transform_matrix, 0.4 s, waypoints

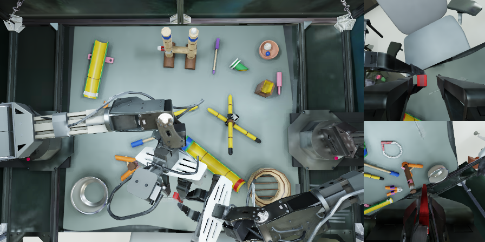R -147 -5 255, -1 63 -78, -86 39 33, 10. L -124 11 285, -80 -4 -60, 25 89 -39, 29. Camera 3 -2 854, 7 0 -100, 0 -100 0
right matrix: -0.507 -0.862 -0.013 -0.147 -0.673 0.387 0.630 -0.005 -0.538 0.328 -0.776 0.255; gripper: 0.010
left matrix: -0.542 0.249 -0.802 -0.124 0.461 0.887 -0.036 0.011 0.702 -0.389 -0.596 0.285; gripper: 0.029

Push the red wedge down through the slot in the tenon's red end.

right matrix: -0.508 -0.861 -0.012 -0.147 -0.672 0.388 0.631 -0.005 -0.539 0.329 -0.775 0.255; gripper: 0.000
left matrix: -0.537 0.248 -0.806 -0.125 0.458 0.889 -0.032 0.012 0.708 -0.386 -0.591 0.287; gripper: 0.000
